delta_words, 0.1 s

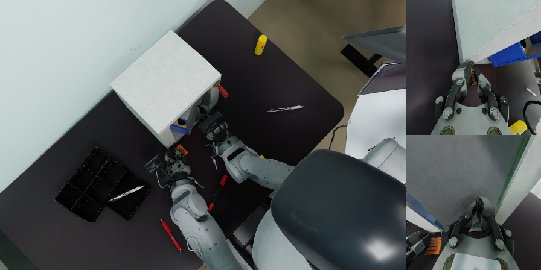R -14 1170 322, -60 5 80, 80 1 60, 0. L -102 1274 192, -24 49 84, 72 -50 49, 0. Camera 1334, 0 98 19, 100 0 0

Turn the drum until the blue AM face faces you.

R left 7 near 33 ccw 6 L left 2 up 17 near 8 tipnear 2 cw 1 tipleft 3
